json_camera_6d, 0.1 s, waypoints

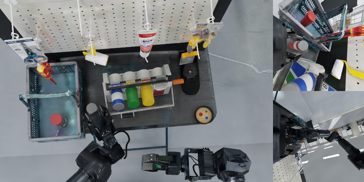R 26 242 1300, -100 -3 3, -1 -50 -86, 63. L -164 85 1496, -42 -55 72, 85 -51 11, 56. Camera 1603, 0 -22 -97
{"right": {"position": [0.026, 0.242, 1.300], "rotation": [-0.039, 0.863, -0.504, -0.009, -0.505, -0.863], "gripper": 0.063}, "left": {"position": [-0.164, 0.085, 1.496], "rotation": [-0.305, -0.662, -0.685, 0.855, -0.508, 0.110], "gripper": 0.056}}

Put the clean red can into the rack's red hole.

{"right": {"position": [0.025, 0.242, 1.300], "rotation": [-0.040, 0.862, -0.505, -0.011, -0.505, -0.863], "gripper": 0.064}, "left": {"position": [-0.170, 0.078, 1.502], "rotation": [-0.301, -0.669, -0.679, 0.855, -0.505, 0.119], "gripper": 0.055}}
